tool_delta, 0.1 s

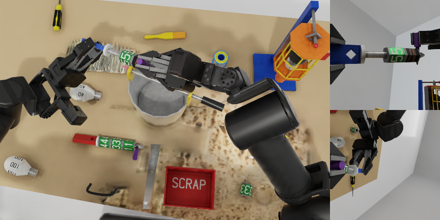R -44 745 318, -85 38 35, 26 -28 92, 14. L -178 829 398, 73 -42 54, 39 91 17, 30. Camera 1087, 0 96 27, 100 0 0

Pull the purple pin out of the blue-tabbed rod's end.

R500500500500500500486 L500500500500500500470
